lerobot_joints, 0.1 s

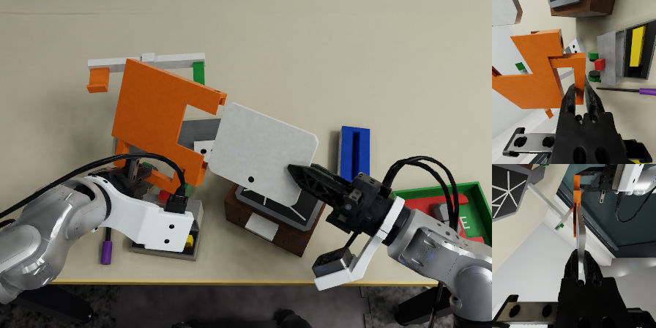R joints -17 -46 -7 -20 -70 -49 1, 300 -74 231, 57 82 -1, -57 41 71, 8. L joints -79 80 -77 -29 -10 29 -37, 334 127 149, 62 -29 -73, -66 29 -69, 15. Camera 78 -9 677, 46 -1 -89, -1 -100 0
{"right_j1.pos": -17.2, "right_j2.pos": -45.8, "right_j3.pos": -6.6, "right_j4.pos": -20.3, "right_j5.pos": -69.8, "right_j6.pos": -49.3, "right_j7.pos": 1.3, "right_grip.pos": 10, "left_j1.pos": -79.3, "left_j2.pos": 80.3, "left_j3.pos": -76.8, "left_j4.pos": -29.0, "left_j5.pos": -9.6, "left_j6.pos": 29.2, "left_j7.pos": -37.0, "left_grip.pos": 18}

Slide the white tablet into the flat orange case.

{"right_j1.pos": -18.7, "right_j2.pos": -45.5, "right_j3.pos": -4.9, "right_j4.pos": -19.2, "right_j5.pos": -69.2, "right_j6.pos": -49.4, "right_j7.pos": 2.7, "right_grip.pos": 0, "left_j1.pos": -79.3, "left_j2.pos": 80.3, "left_j3.pos": -76.8, "left_j4.pos": -29.0, "left_j5.pos": -9.6, "left_j6.pos": 29.2, "left_j7.pos": -37.0, "left_grip.pos": 0}
